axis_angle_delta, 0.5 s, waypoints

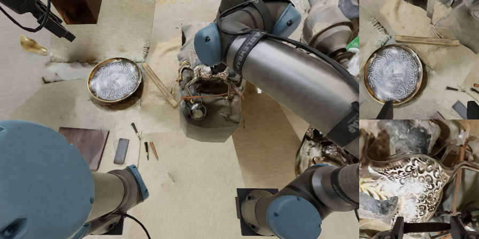R 505 -113 395, -2 7 -100, -98 -22 0, 59. L 530 360 528, 21 -26 -94, -76 -65 1, 88. Camera 70 4 923, 38 1 -93, 0 -100 -1

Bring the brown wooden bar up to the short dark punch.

right position: 0.0 0.0 0.0; gripper: 2.0
left position: 11.4 -6.0 -14.7; rotation: -0.10 0.09 -0.99 40.9
